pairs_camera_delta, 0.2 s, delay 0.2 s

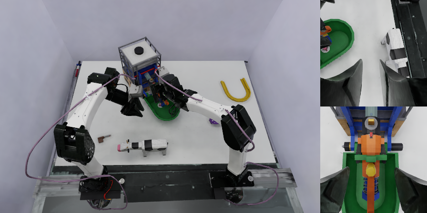R 0 -81 1020, -44 -35 83, 85 -45 26, 80. L -82 22 854, 87 36 34, -9 78 -61, 28. Camera 981, 2 -52 -86

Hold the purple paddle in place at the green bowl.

R: position x=-1 y=-4 z=-5 rotation rx=+0.5 ry=-0.7 rz=+0.8 grip=+1 | L: position x=-3 y=+1 z=+1 rotation rx=-0.1 ry=-0.5 rz=-0.1 grip=+1
